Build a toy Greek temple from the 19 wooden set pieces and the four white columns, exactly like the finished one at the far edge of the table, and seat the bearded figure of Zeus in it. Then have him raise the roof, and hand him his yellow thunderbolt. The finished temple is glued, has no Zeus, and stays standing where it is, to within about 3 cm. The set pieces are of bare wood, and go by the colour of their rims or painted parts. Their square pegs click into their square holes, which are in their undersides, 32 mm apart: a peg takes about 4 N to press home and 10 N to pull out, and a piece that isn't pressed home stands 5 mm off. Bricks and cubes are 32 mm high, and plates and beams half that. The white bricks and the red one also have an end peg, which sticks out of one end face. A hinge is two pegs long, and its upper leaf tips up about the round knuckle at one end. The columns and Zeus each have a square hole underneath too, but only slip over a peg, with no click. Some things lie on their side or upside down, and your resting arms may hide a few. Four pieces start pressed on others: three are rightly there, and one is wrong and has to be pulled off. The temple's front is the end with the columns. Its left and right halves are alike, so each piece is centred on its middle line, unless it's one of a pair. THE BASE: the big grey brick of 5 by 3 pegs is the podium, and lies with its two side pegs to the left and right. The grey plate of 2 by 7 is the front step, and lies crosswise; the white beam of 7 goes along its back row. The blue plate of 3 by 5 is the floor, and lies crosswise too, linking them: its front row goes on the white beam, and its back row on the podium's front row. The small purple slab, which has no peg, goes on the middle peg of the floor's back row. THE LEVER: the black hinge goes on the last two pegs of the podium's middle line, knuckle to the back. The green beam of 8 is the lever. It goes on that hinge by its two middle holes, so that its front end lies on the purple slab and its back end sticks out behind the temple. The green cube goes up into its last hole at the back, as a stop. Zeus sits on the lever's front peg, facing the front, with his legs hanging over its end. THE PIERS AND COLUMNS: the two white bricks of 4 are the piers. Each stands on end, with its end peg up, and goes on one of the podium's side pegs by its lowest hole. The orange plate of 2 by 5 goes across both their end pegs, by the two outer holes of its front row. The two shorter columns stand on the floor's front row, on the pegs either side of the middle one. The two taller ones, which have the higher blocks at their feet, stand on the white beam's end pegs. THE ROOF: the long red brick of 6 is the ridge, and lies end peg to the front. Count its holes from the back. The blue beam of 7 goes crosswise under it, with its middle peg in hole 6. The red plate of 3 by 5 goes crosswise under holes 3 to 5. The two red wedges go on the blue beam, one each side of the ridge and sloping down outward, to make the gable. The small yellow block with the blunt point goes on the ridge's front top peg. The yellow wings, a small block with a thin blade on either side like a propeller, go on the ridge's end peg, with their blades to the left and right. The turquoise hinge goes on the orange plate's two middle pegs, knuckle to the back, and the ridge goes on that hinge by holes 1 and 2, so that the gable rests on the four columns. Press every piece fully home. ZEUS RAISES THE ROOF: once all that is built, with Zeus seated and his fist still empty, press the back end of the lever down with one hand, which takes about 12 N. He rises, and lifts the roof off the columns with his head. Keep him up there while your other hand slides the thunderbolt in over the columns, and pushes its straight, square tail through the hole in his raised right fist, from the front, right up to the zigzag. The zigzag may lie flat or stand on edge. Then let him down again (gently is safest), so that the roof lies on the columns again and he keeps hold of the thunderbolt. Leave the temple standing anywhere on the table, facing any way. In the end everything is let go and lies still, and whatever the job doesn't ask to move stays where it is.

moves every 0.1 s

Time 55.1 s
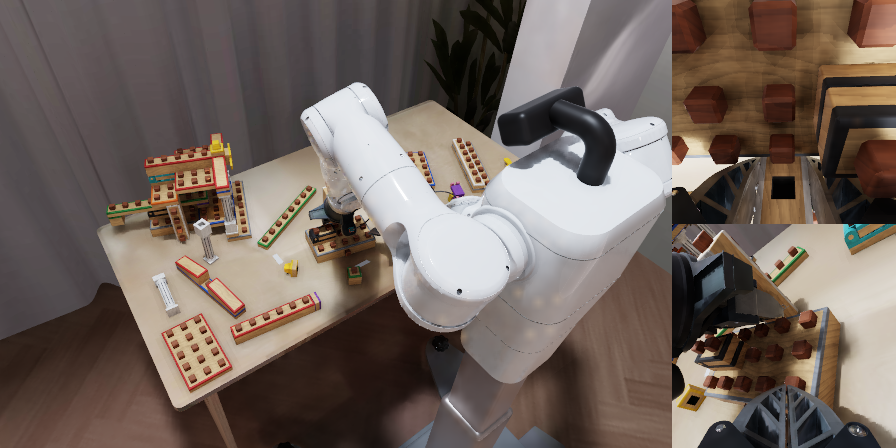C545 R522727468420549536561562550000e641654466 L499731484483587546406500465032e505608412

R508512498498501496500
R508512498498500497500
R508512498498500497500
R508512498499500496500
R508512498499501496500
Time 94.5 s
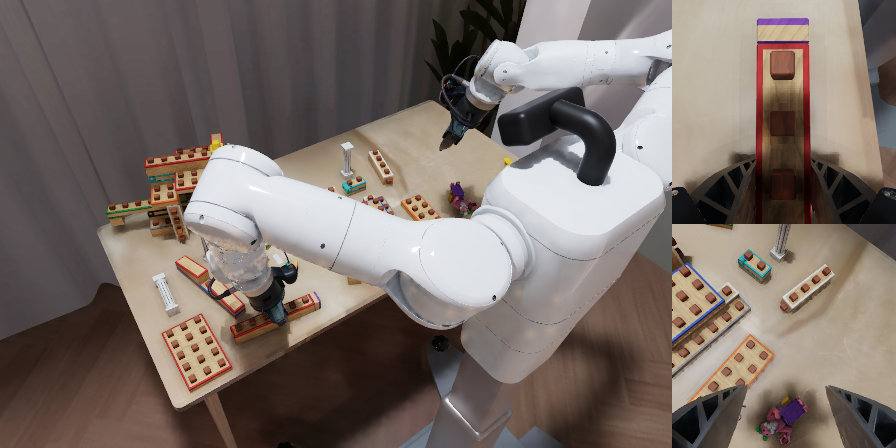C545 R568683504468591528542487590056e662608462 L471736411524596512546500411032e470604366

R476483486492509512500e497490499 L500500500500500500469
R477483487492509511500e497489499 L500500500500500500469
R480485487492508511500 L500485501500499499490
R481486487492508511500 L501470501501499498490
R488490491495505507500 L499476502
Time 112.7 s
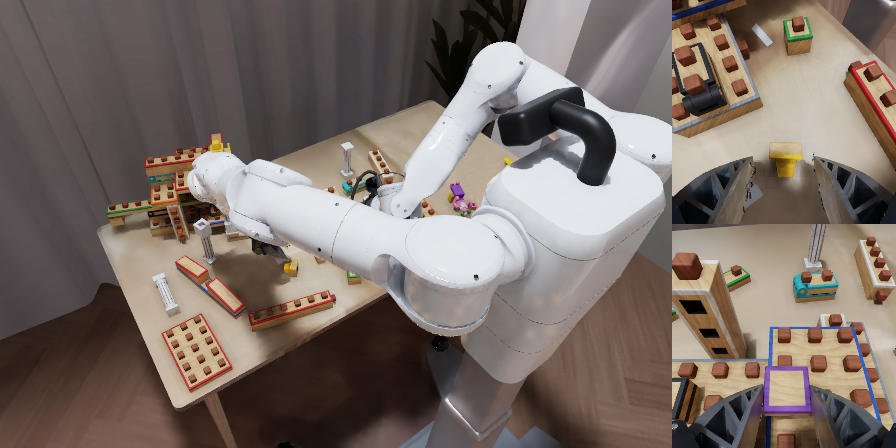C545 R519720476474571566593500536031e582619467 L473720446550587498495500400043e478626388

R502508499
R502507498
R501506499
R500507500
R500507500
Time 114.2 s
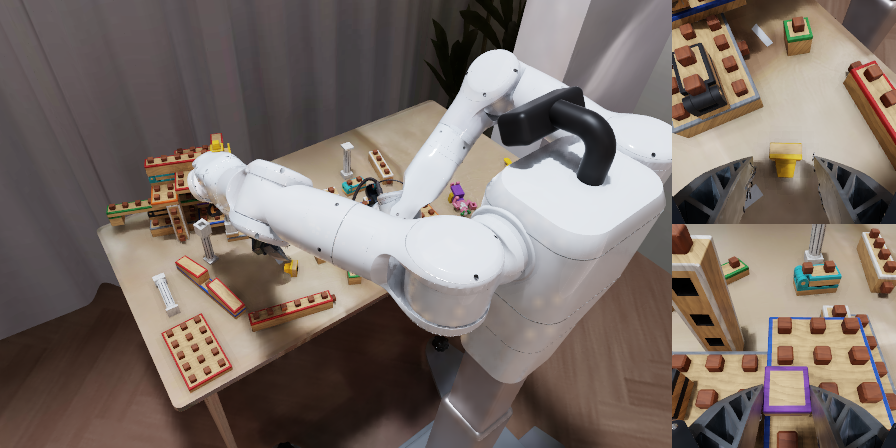C545 R520724476474570567593499536031e581622466 L473720446550587498495500400043e478626388

R503506498
R504506498
R504507498499500498490
R505508497
R500500500500500500490
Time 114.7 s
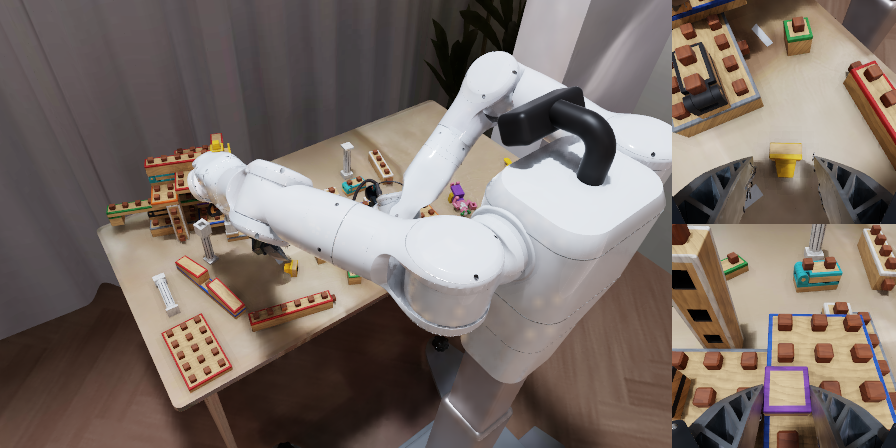C545 R520725476475570566593499537031e581623466 L473720446550587498495500400043e478626388

hold
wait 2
L504509500499501500512
L507517499499502500512
L507515499499502500507
L502512499
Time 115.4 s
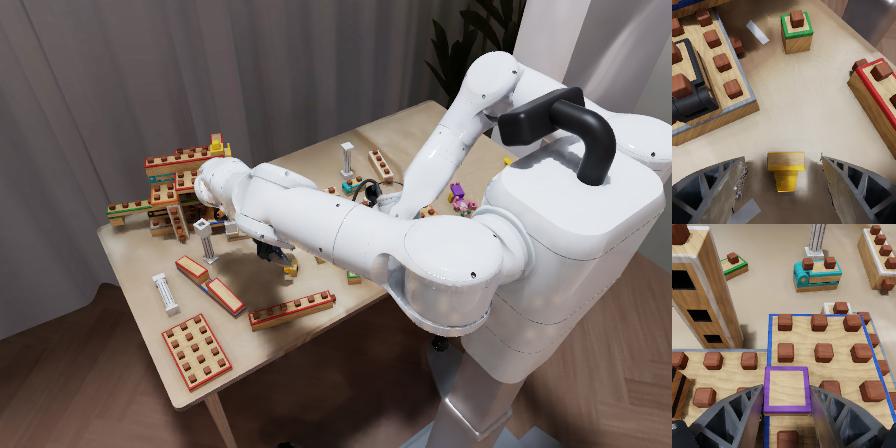C545 R520725476475570566593499536031e581623466 L475725446550586496493499400055e479630390

L501512499
L502513498
L501507499
L500506499
L500507499
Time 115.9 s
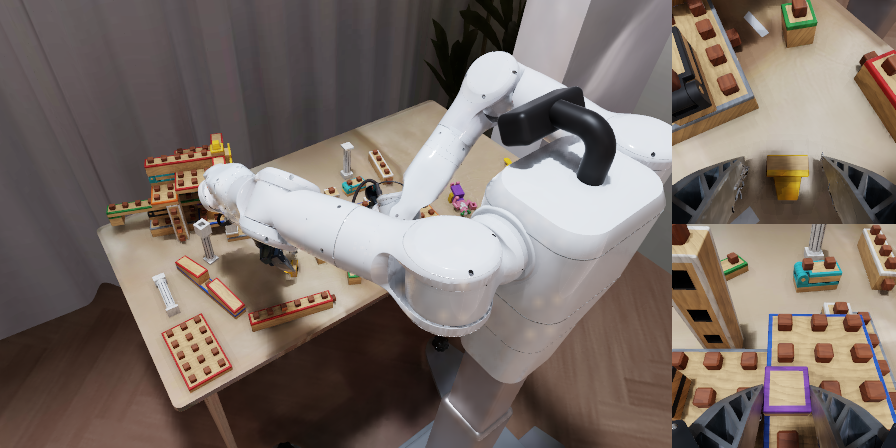C545 R520725476475570566593499536031e581623466 L477729446550587496493499400055e481633391

L501508498
L500508498
L500508499
L500506499
L499503499
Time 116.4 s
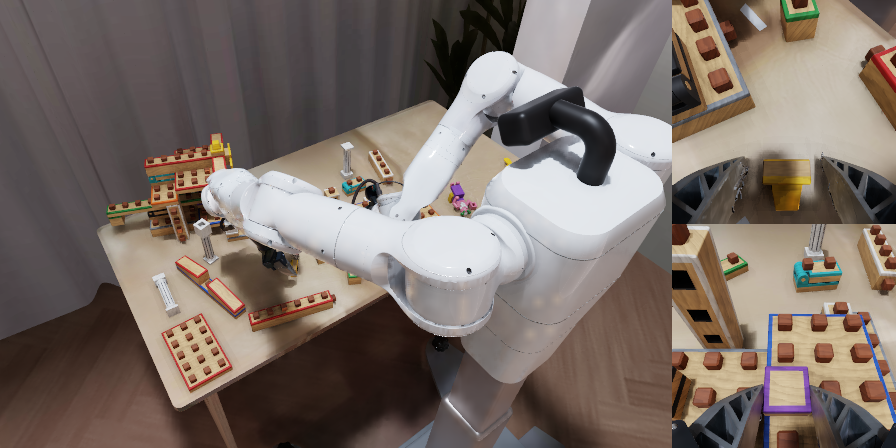C545 R520725476475570566593499536031e581623466 L477732446550586496493499400055e481635391

L498501499
hold
hold
hold
R500501500500500500514 L499500499500500500460
R500501500500500500507 L500500500500500500460
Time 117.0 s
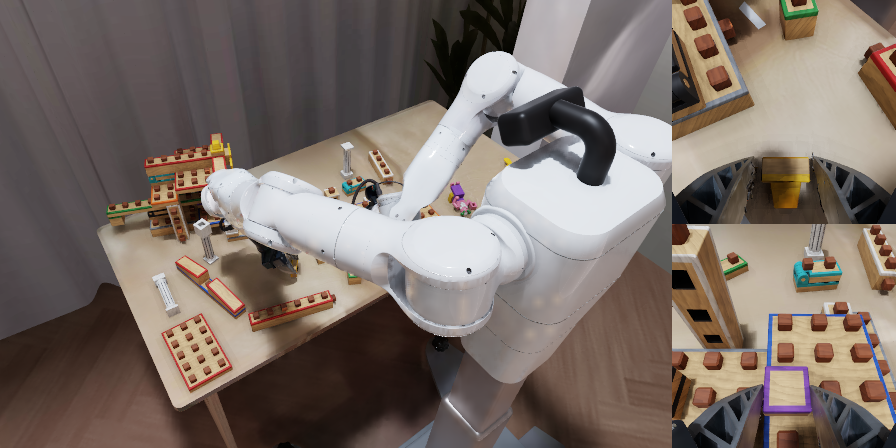C545 R520725476475570566593499536035e581623466 L477733445550587496493499400036e481635391

L500500500500500500460
L500500500500500500470
L500500500500500500470
L500500500500500500470
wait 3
R501492497
R502485494
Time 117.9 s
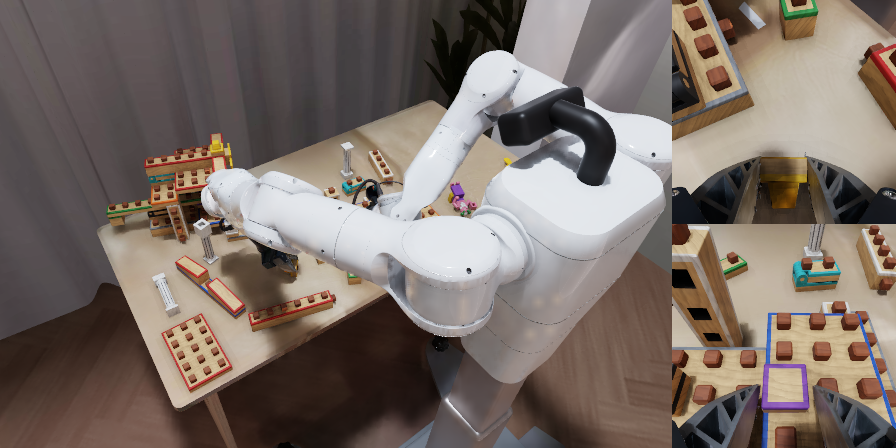C545 R520725476475570566593499536037e581622466 L477733445550587496493499400031e481635391

R504481494 L500488500502501502490
R507481496 L499475500503502504490
R514481499 L501473498506506508490
R519481501501501500500 L504481496509509511490
R524485505 L509486491509510512490
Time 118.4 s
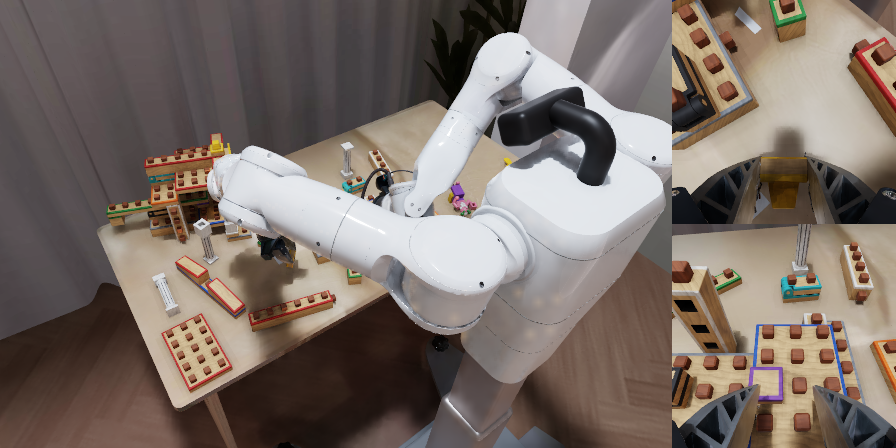C545 R526715474475570567593499536037e585614468 L476723445536593502483509402031e475617383

R526489507501501500500 L510488489509509512490e488469470
R529493510502502500500 L511490487509510512490e490476469
R530495511 L512491489510510511490
R531498512501501500500 L512492490510510512490
R530498513 L510494488510509512490
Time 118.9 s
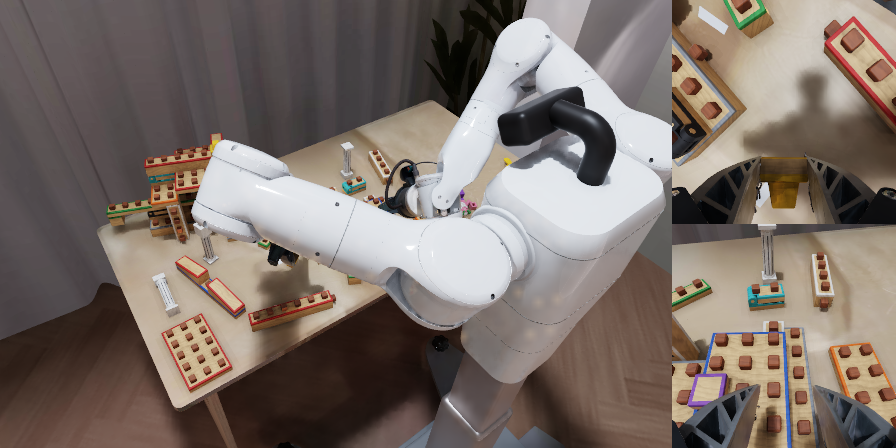C545 R540712479476568569594499534037e594609472 L479719440513598516463519409031e471605370

R531499513501501500500 L511494488510510512490
R531499514502502500500e527501508 L510495487509510513490
R531500513e529503508 L511496488509509512490
R532502511501502500500 L510496488510509512490e497498478
R531501512 L509496487510509512490e497500479
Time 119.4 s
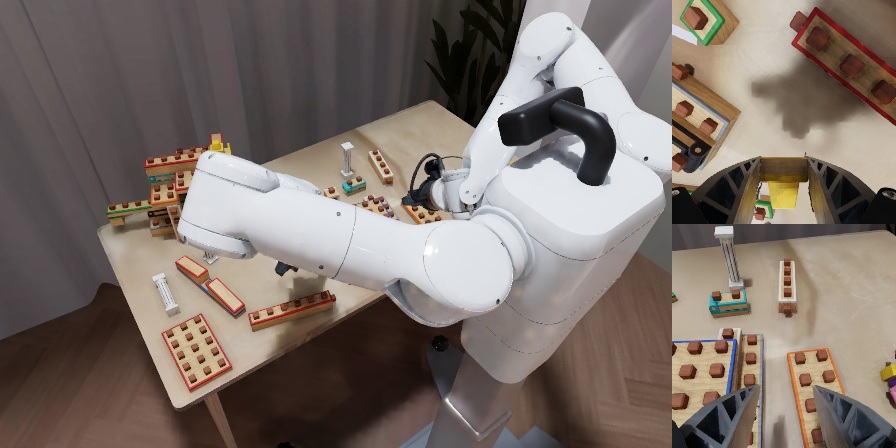C545 R554711486476566571595500532037e607608475 L481717435493594533443523421031e470600359

R531501512501502500500 L511497487509509512490
R532500513e535504504 L510497488509509512490
R531500513501502500500e540506504 L510497488509509512490
R533502512501503500500 L509497487510509513490
R531503511 L509498486509509513490
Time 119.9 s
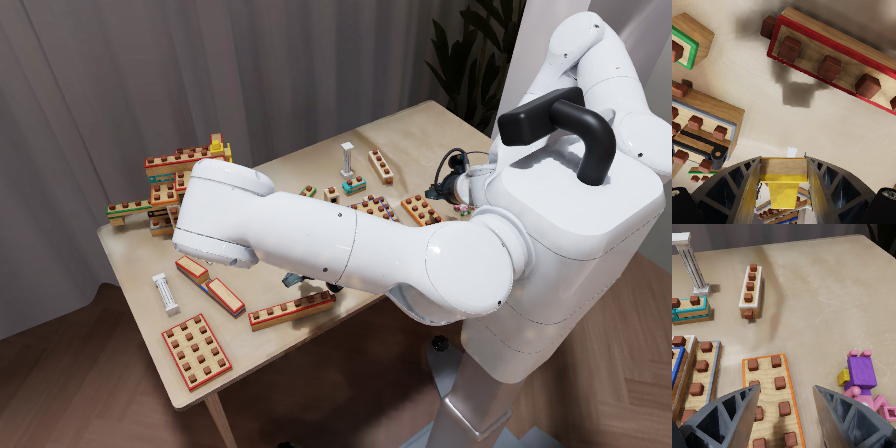C545 R569711492477564573595500530037e623608476 L485714430478582553425520437031e470600356

R531502513501502500500e540505497 L509500485508509512490
R531501514e545508495 L509500485509509512490e499507509
R532504512500502499500 L509501484509509512490e498511513
R528503512501502500500 L509503484508508512490
R519502508e527507493 L506503489504505507490
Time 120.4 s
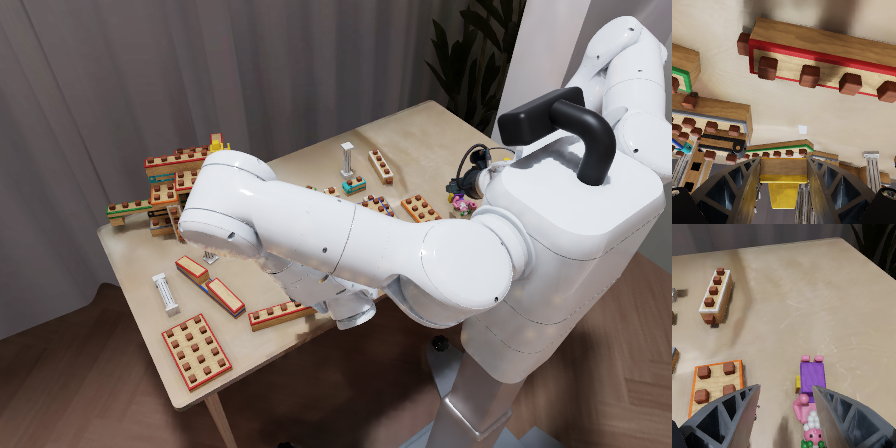C545 R582712499478562575596500528037e640609473 L488714424471566570412511453031e470604362

R514506508e523511494 L506505490503504506490e496517499
R512510509 L504503493507505509490e494524496
R512510509501501500500 L503506491506504507490
R508507505 L501504495502502504490
R506507503e509509497 L500506497501502503490e496515485
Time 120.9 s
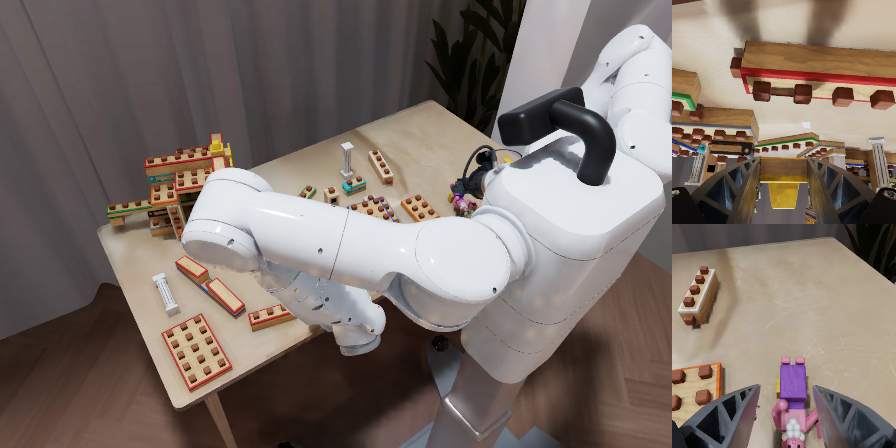C545 R587715503478561576596500527037e646613472 L491716421470557577408504461031e468613363

R504507504e510510497 L500507500503503503490e494520477
R505507504 L497509499503500503490
R503506504 L498507501503501503490
R504506504 L500506501503502503490e498517483
R504506504 L499506501502502503490e498518477
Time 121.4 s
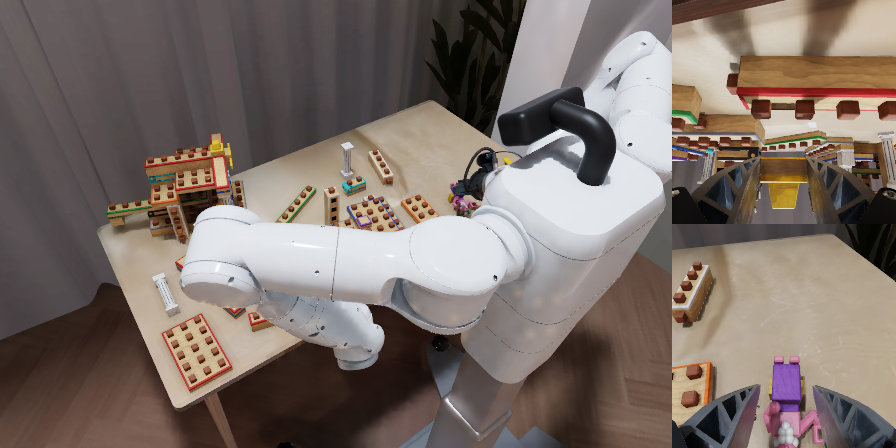C545 R588718505478561576596500527037e649615471 L491720421471551581406501465031e466621356

R504505504 L497506500502500503490
R503503502 L499502502
R502502500e504505499 Le500502495
R501501499e504505499 L499498501e500500494
hold
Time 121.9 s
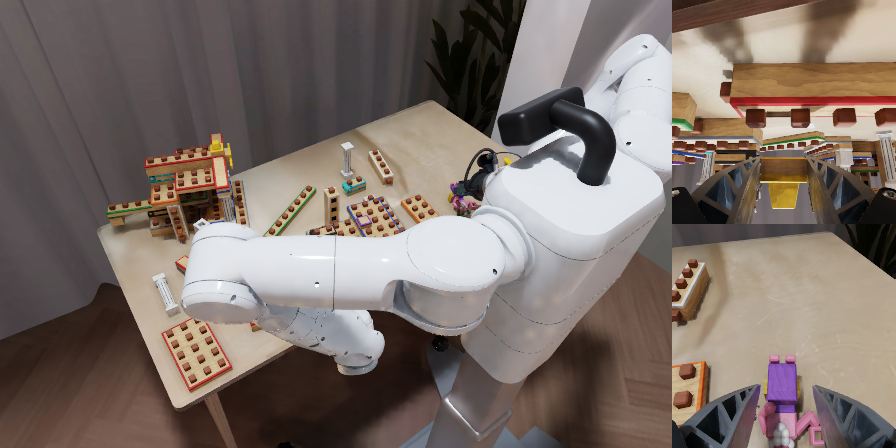C545 R589719505479561576596500527037e650617470 L490721420469550581406499465031e466625352

hold
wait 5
L507504498501500500490
L512508497502501500490
L513509496e502519492
L509507497502500500490e502517487
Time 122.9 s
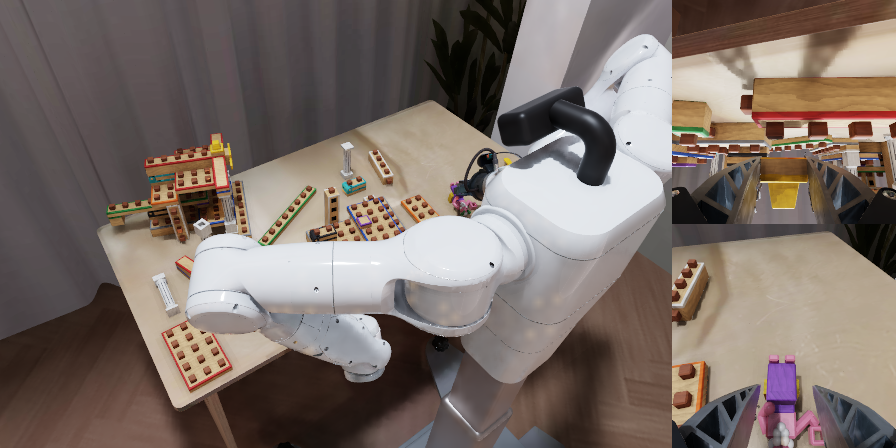C545 R589719505479561576596500527037e650617470 L495723419470548583406500466031e467630351

L506506498
L504505499
L502504500
L500504500e501507491
L500506501e501508489
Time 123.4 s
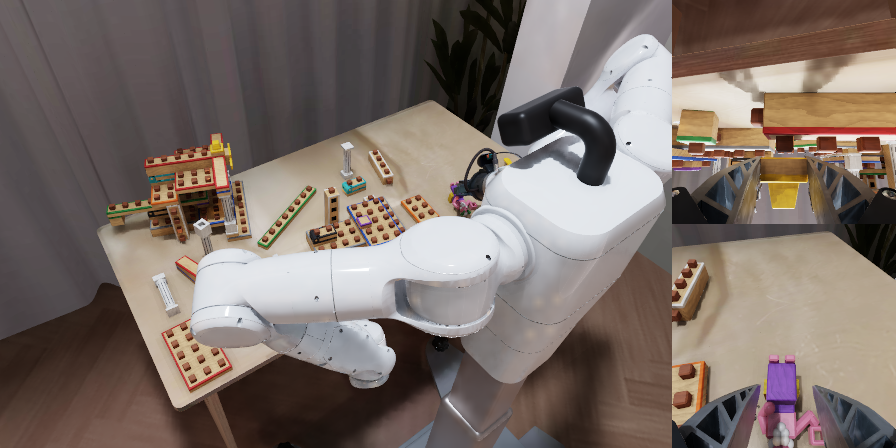C545 R589719505479561576596500527037e650617470 L496725419470547583406501466031e467634349

L499507501
L500505501
L500502501
hold
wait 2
L499503500
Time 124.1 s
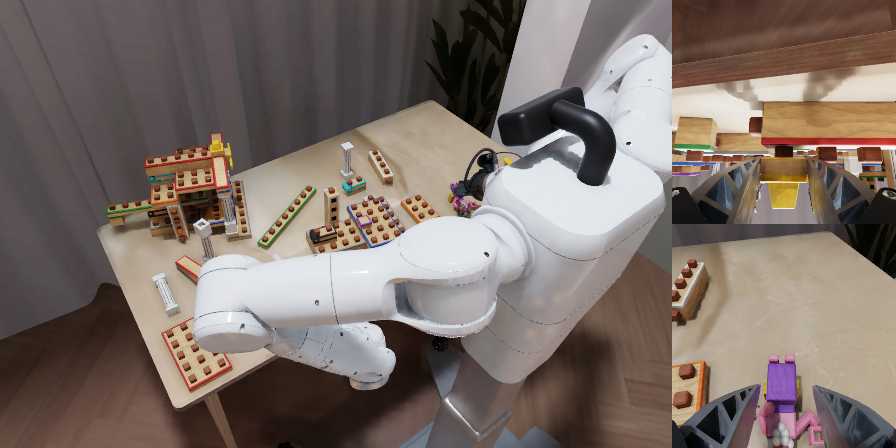C545 R589719505479561576596500527037e650617470 L496727419470547583406500466031e468636348

L499505499
L500506498499500500490
L500505498
L499506497498500500490e501504491
L499507496e501504489
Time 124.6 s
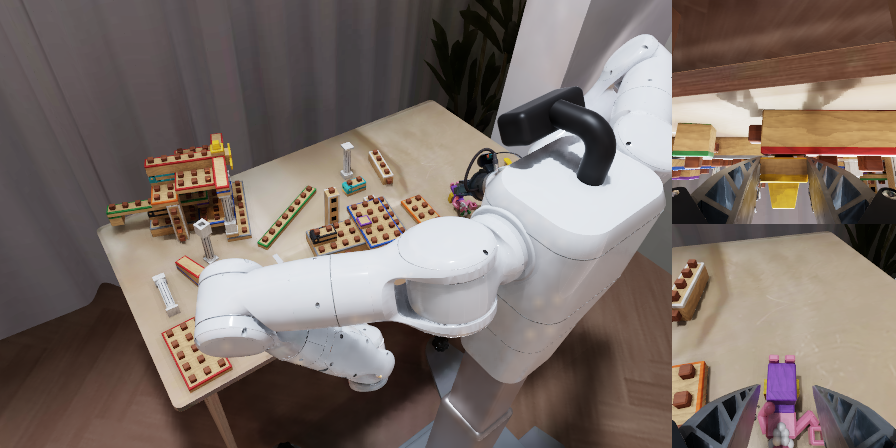C545 R589719505479561576596500527037e650617470 L496728419470547583406500466031e468637348

L499507496
L500500500500500500490
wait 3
L500503498
L499505498499500500490
L499506496498500500490
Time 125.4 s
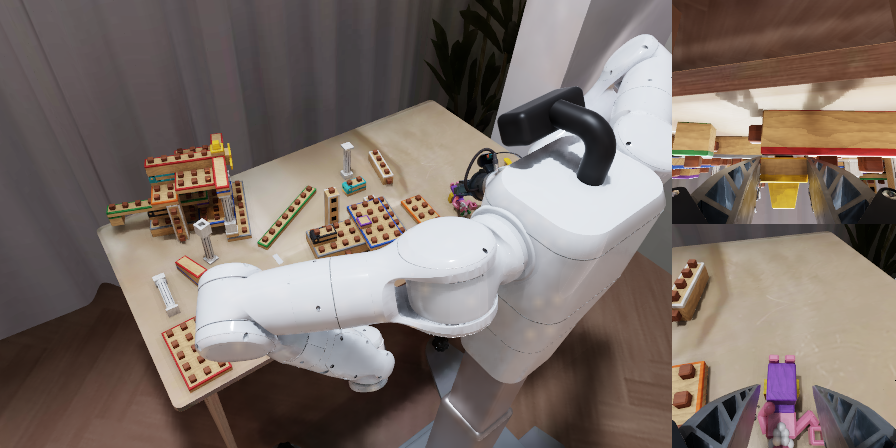C545 R589719505479561576596500527037e650617470 L496728419470546584406501466031e468638346

L499508495
L500500500500500500490
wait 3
L500503498499500500490
L500506496497500501490
L499507495497500501490
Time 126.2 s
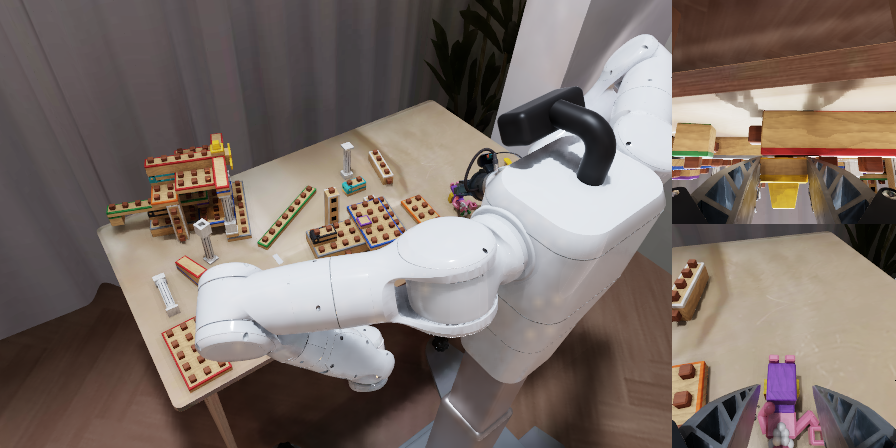C545 R589719505479561576596500527037e650617470 L496729419470547583406501466031e468638346

L499508494497500500490
L499509492497500500490e501503493
L499510492497499500490e501504492
L499511490496499500490
L499512489495499500490
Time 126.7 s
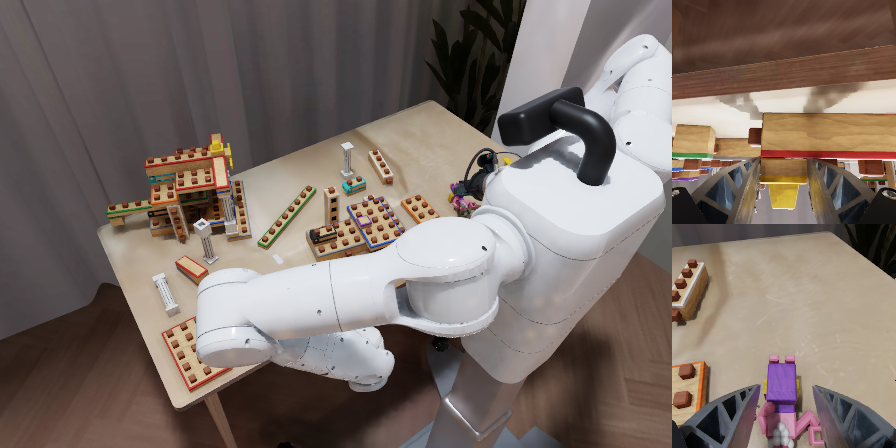C545 R589719505479561576596500527037e650617470 L496729419471547583406501466031e468638345

L498514488495499500490
L498515486494499500490
L500500500500500500490
hold
L500502498
L500502498
L500494498
L500486498
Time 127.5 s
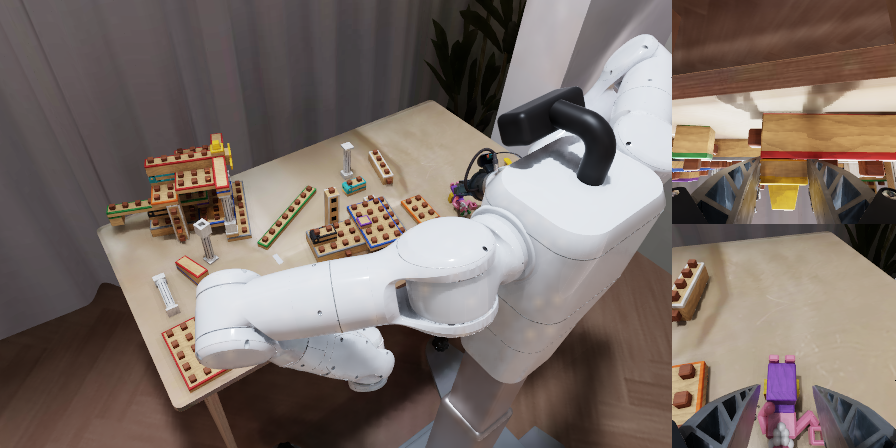C545 R589719505479561576596500527037e650617470 L496728418470548583406500466031e468638344

L500488501502501500490
L500495502503501501490
L499502500
L500505501
L500505502
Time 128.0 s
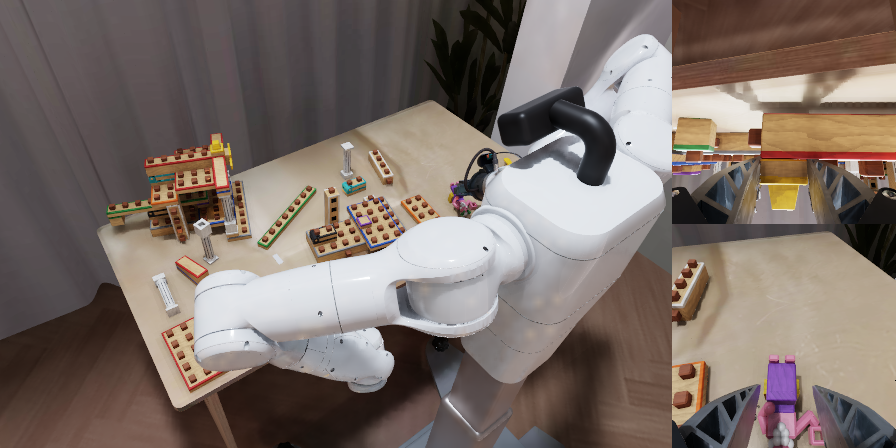C545 R589719505479561576596500527037e650617470 L496727419471546584406500467031e468637343

L499503501e501504497
Le501503495
hold
L500499502
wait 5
L500501499
L500502498
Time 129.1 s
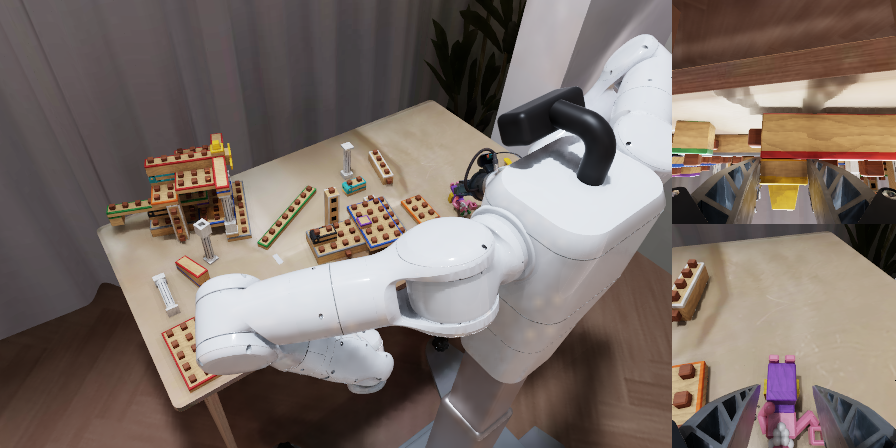C545 R589719505479561576596500527037e650617470 L496728419471545584406500467031e469638342

L500502498499500500490
L499503498
L499504497
L499505495498500500490
L500505495
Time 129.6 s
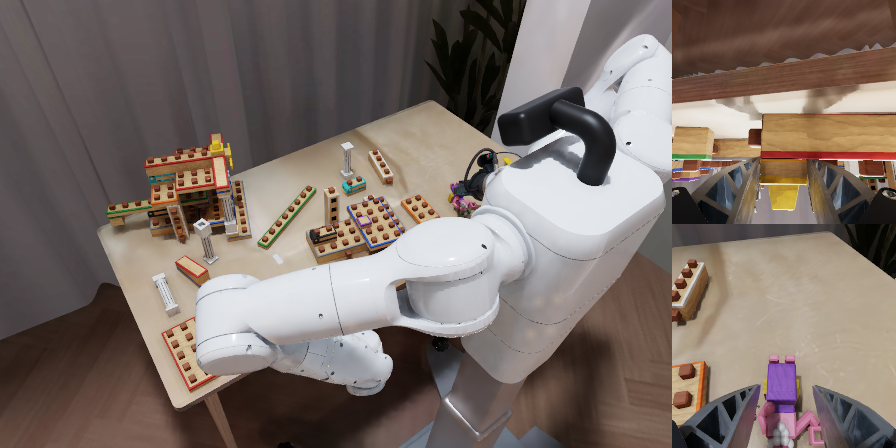C545 R589719505479561576596500527037e650617470 L495729418471546584405500467031e469639342

L500505495498499500490
L500505496
L500505496
L500500500500500500490
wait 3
L500501499500500500514
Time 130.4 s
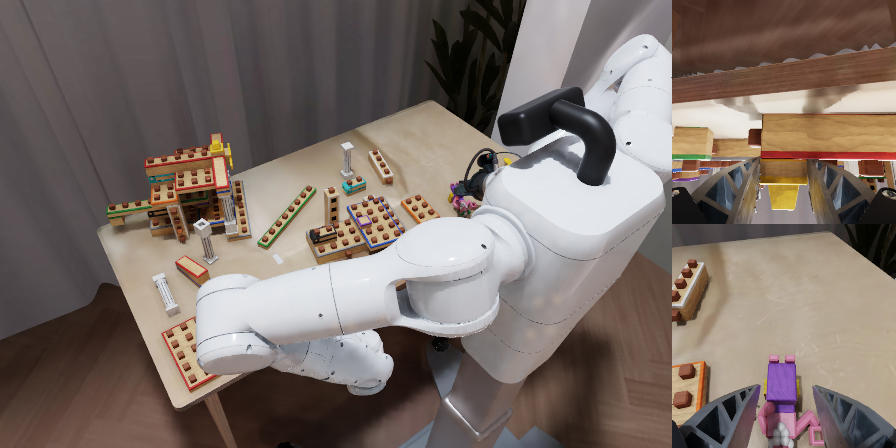C545 R589719505479561576596500527037e650617470 L495729418470546584406500467031e469639342

L500501499500500500513
L500501500500500500511
hold
hold
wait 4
L502485493499499499500
